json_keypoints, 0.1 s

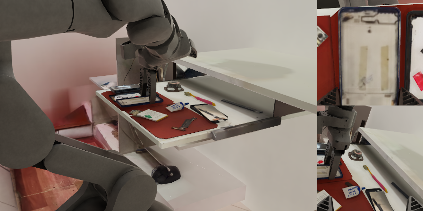R 383 -210 223, 67 62 -41, 74 -59 32, 93. L 494 87 26, -1 1 -100, 19 98 1, 74. Camera -140 -875 389, 55 77 -33, 82 -58 0
{"right": {"points": [302.0, -284.1, 271.9, 341.3, -176.4, 205.1, 424.6, -243.6, 241.4]}, "left": {"points": [494.5, 85.8, 145.5, 502.6, 132.6, 25.8, 485.0, 40.7, 25.3]}}

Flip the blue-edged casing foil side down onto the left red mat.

{"right": {"points": [302.1, -284.1, 271.6, 340.6, -175.8, 204.6, 425.4, -244.1, 241.6]}, "left": {"points": [494.6, 84.8, 141.4, 502.2, 128.7, 21.7, 485.8, 42.8, 21.1]}}
